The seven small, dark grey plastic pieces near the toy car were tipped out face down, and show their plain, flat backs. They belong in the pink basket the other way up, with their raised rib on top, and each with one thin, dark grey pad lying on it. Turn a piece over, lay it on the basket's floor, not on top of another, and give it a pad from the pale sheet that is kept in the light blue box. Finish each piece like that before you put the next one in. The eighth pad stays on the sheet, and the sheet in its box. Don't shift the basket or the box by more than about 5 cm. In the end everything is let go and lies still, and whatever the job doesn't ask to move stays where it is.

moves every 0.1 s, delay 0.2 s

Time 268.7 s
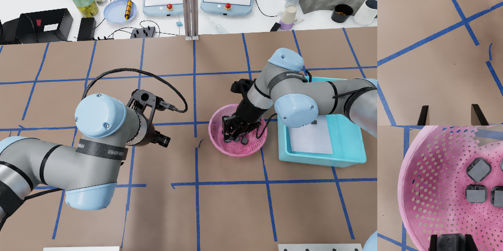C565 R526679321467591477593536510030 L467656313513596524591499458042

R512514499511512481490 L481499499484499508500
R511514499510510483490 L483499499488500506500
R509514499509509485490 L484499500492500504500
R508513499507508487490 L485499500495500503500
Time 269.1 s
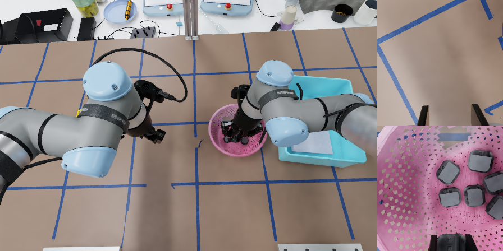C565 R530684320483598489599517501030 L462656313503600506591499459042

R507513499506507489490 L489499501497500502500
R506514499505506491490 L493499501
R505514499504504493490 L496499501
R505513499503503495490 L498499501
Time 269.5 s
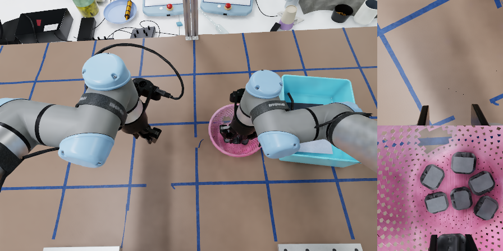C565 R532686320494600496600506495030 L458656312500600501591500459042

R504512499502502496490
R503511499501502497490
R502511499
R501510499
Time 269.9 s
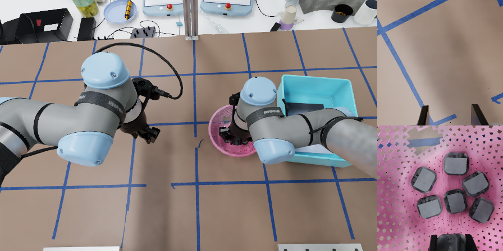C565 R533689320499600499600501493030 L457656312500600500591500459042

R501509499
R501508499
R501507499
R501507499
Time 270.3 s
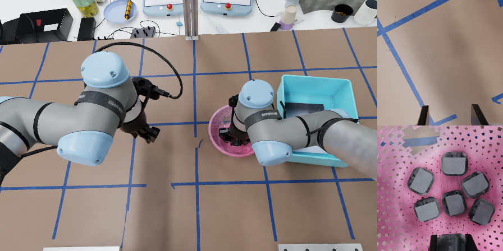C565 R533691320500600500600500492030 L457656312500600500591500459042

R501506499
R501506500
R501506500
R501506500
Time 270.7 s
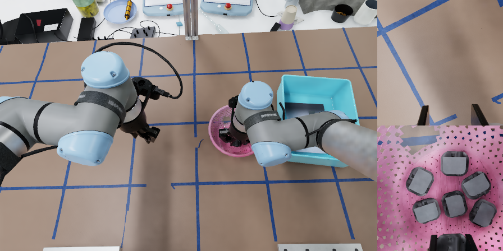C565 R533693320500600500600500492030 L457656312500600500591500459042

R501506499
R501506499
R501506499
R501506499
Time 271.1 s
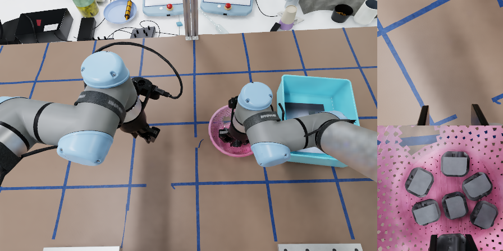C565 R533694320500600500600500492030 L457656313500600500591500459042

R501505499
R501505499
R501505499
R501504500
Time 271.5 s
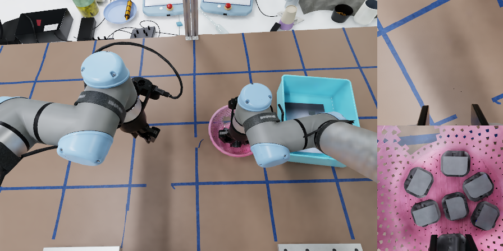C565 R533695320500600500600500492030 L457656313500600500591500459042

R501503500
R501502500
R501502499
hold
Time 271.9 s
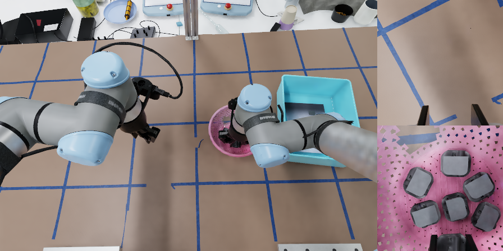C565 R533696320500600500600500492030 L457656312500600500591500459042

hold
R501502499
R501502500
R501503500
R501503500
R500503500
R500503500
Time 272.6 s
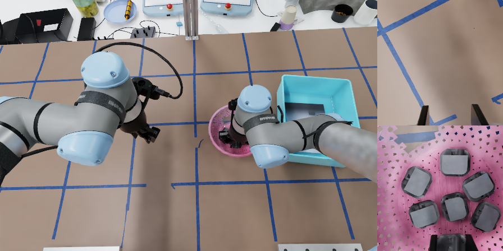C565 R533696320500600500600500491030 L457656312500600500591500459042

R500503500
R500503500
R500503500
R500503500
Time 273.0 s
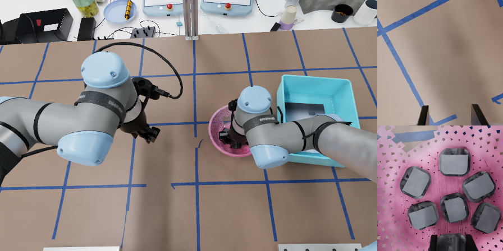C565 R533697320500600500600500491030 L457656312500600500591500459042

R500503500
R500503500
R500503501
R499503501
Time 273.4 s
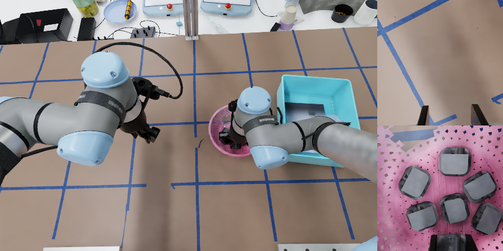C565 R533698320500600500600500491030 L457656312500600500591500459042

R499502501500500500514
R499501500500500500505
R499501500500500500505
R499500500501500500505
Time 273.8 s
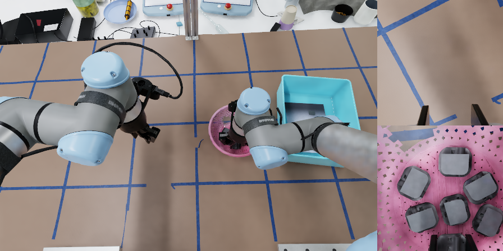C565 R533699320500600500600500491030 L457656312500600500591500459042

hold
hold
hold
hold
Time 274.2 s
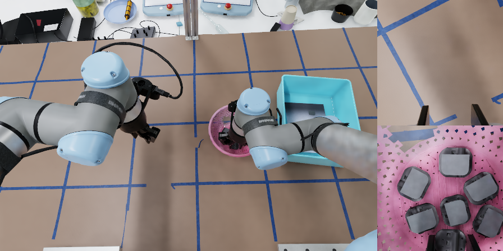C565 R533699320500600500600500491034 L457656312500600500591500459042

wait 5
R501494500
R501488500
R502483501
R503479502
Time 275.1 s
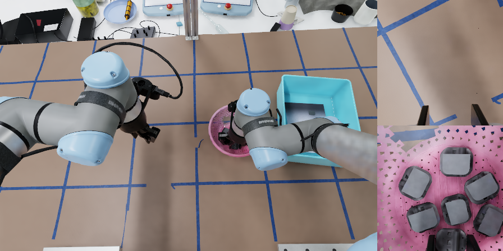C565 R533699320500600500600500491034 L457656312500600500591500459042

R506478503
R508478503
R511479504
R513480505
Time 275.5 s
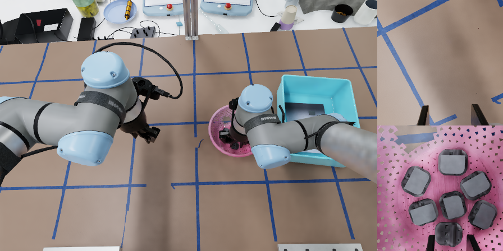C565 R534694320500600500600500491034 L457656312500600500591500459042

R515481505
R517482506
R518483506
R518484506
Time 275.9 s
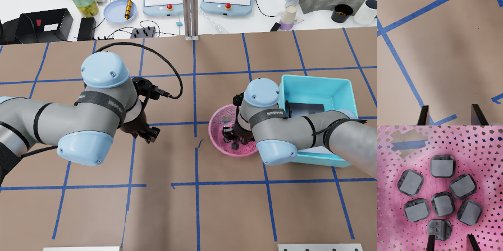C565 R536689321500600500600500491034 L457656312500600500591500459042

R518484506
R518484506
R518484506
R518484506
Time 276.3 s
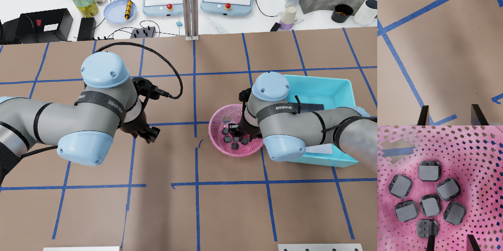C565 R541685322500600500600500491034 L457656312500600500591500459042

R519484506
R519484506
R519484506
R518484506
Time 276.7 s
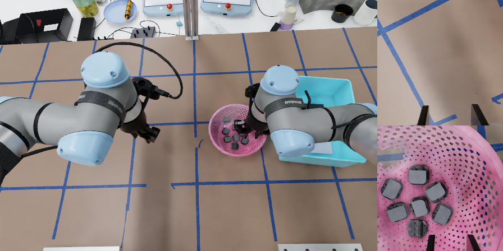C565 R545681323500600500600500491034 L457656312500600500591500459042

R518484506
R518484506
R518484506
R519484506
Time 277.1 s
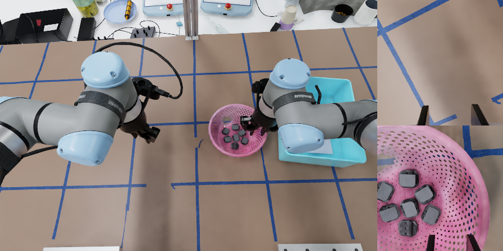C565 R549678324500600500600500491034 L457656312500600500591500459042

R519483506
R519483506
R519483506
R519484506
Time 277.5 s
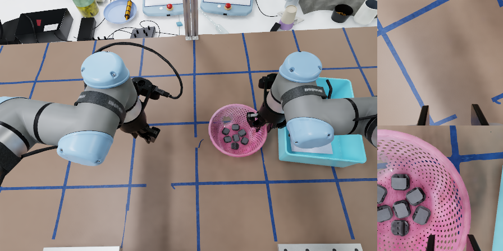C565 R554674326500600500600500491034 L457656312500600500591500459042

R518484506
R518484507
R518484507
R519484506
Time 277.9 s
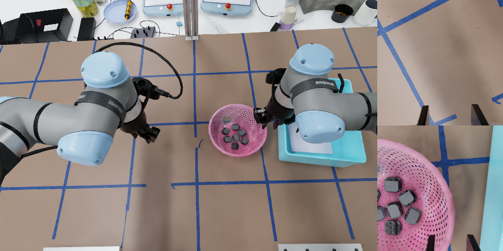C565 R558670327500600500600500491034 L457656312500600500591500459042

R519484506
R519484506
R519484506
R518484506
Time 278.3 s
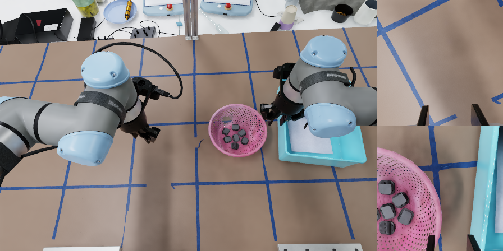C565 R562666328500600500600500491034 L457656312500600500591500459042

R518484506
R518484506
R519483506
R519483506
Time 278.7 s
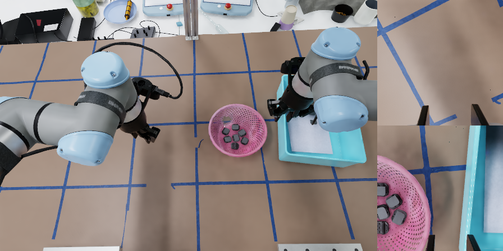C565 R567662329500600500600500491034 L457656312500600500591500459042

R515487505
R510491503
R506495502
R503498501
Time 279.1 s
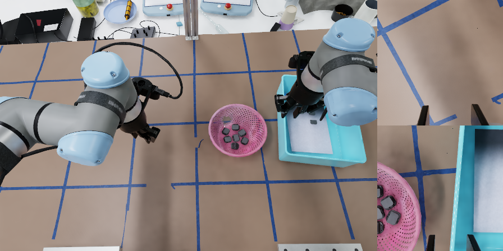C565 R571659331500600500600500491034 L457656312500600500591500459042

R502499501
hold
hold
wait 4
R510511507
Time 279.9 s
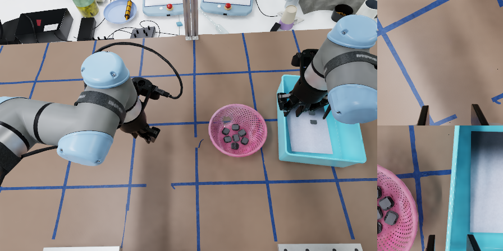C565 R572658331500600500600500491034 L457656312500600500591500459042

R538539522
R575575536
R570570532
R594594531
R572572520
R582583515
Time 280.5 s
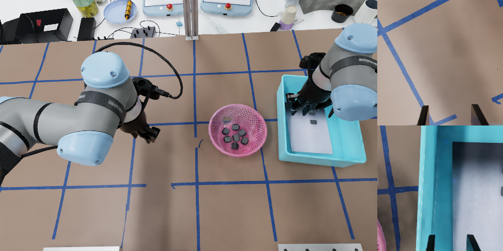C565 R585670338500600500600500491034 L457656312500600500591500459042

R572573508
R554556504
R535537501
R519521499
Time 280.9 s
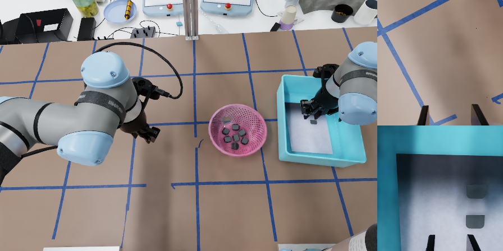C565 R604689342500600500600500491034 L457656312500600500591500459042

R509511499
R503505499
hold
R497498500
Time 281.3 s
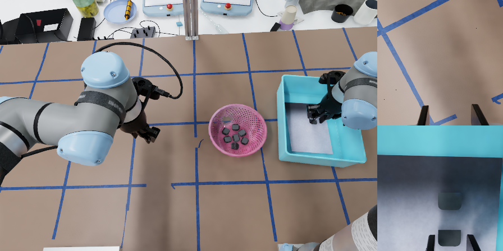C565 R611697343500600500600500491034 L457656312500600500591500459042

R496496500
R496496500
R497496500
R498496500
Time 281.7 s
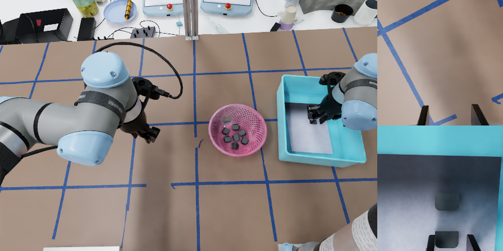C565 R611697342500600500600500491034 L457656312500600500591500459042

R499498501
hold
hold
hold
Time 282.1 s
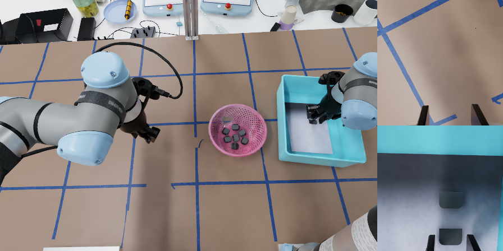C565 R610696342500600500600500491034 L457656312500600500591500459042

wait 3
R501502499
R501502499
R501503499499499500500
R500503499
R499504499
R499503499
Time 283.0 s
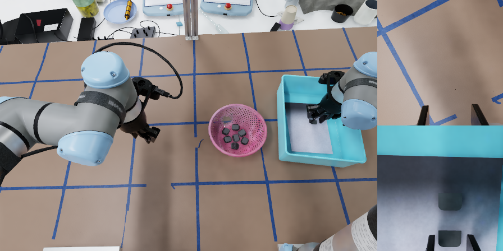C565 R611697343500600500600500492034 L457656312500600500591500459042

R499503500
R499503500
R499503500
R499503500
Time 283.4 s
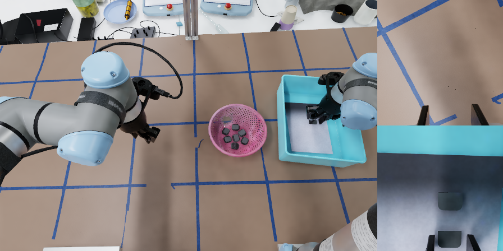C565 R611697342500600500600500492034 L457656312500600500591500459042

R499503500
R499503500
R499504500
R499504501
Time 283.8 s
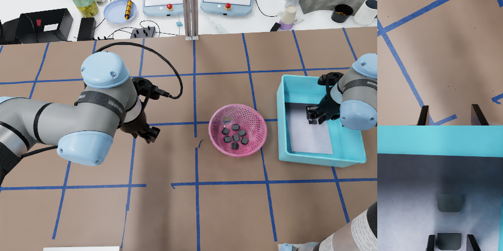C565 R611698343500600500600500492034 L457656312500600500591500459042

R499503501
R499502501
R499501501500499500483
R498501501500499500483
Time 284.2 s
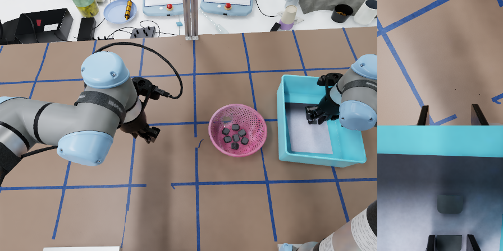C565 R611699343500600500600500492034 L457656312500600500591500459042

R498501501500499500483
hold
R498498499500500500491
R497496498500500501495
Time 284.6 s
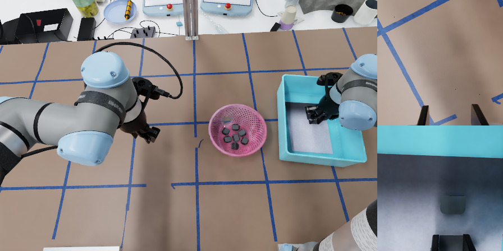C565 R611699343500600500600500493025 L457656312500600500591500459042

R497496499500500500495
R497496499500500500495
R498497499
R498498499
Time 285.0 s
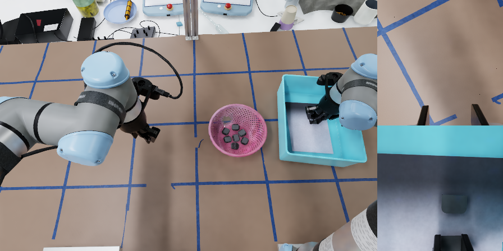C565 R611699343500600500600500493023 L457656312500600500591500459042

R498498499
R499498499
R499493500
R499488500
R499483500
R498480500
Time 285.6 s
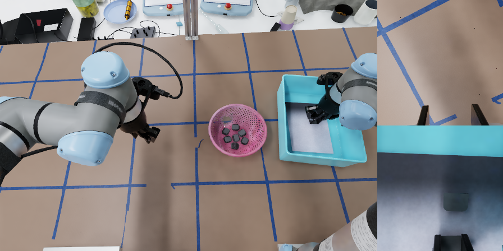C565 R610698343500600500600500493023 L457656312500600500591500459042

R496479500
R494479499
R491479498
R489480497
